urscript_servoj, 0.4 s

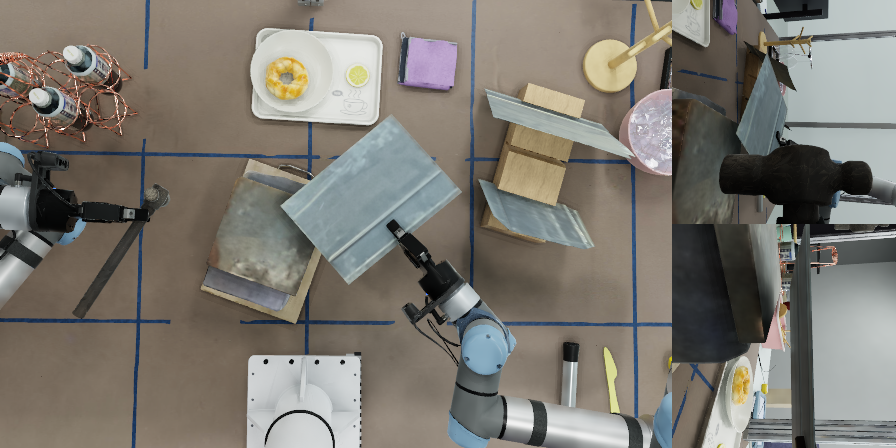R joints 13 -82 122 -192 309 -254, 421 -185 214, 77 63 -11, 9 6 99, 4. L joints -56 -110 -78 -226 -134 -131, 438 279 337, -5 -98 -17, -1 -17 98, 22. Camera 379 -41 1300, 4 -3 -100, 0 -100 2
servoj([0.2266, -1.4258, 2.1252, -3.3455, 5.3948, -4.4248]) # right
rq_move(245) # right
servoj([-0.9813, -1.9174, -1.3579, -3.9363, -2.3337, -2.2778]) # left
rq_move(191) # left

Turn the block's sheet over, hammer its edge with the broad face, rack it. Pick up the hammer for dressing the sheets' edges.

servoj([0.2227, -1.2084, 2.2151, -4.3111, 5.6078, -3.7399]) # right
rq_move(254) # right
servoj([-0.9884, -1.9225, -1.3439, -3.9483, -2.3373, -2.2828]) # left
rq_move(255) # left
